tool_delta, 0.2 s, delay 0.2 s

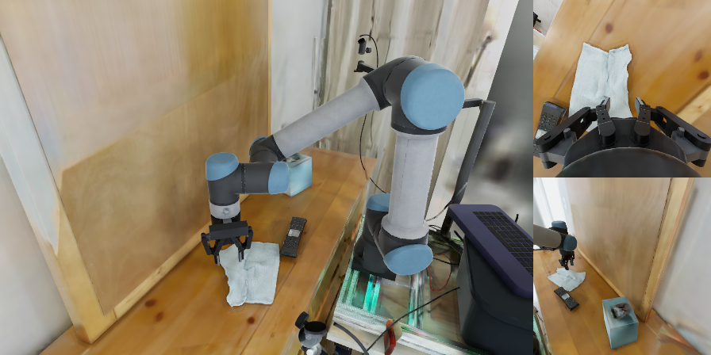R -103 636 692, 1 100 0, -98 1 -22, 50. Camera 704, 0 49 87, 100 0 0

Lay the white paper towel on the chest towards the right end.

R506506537499500500500
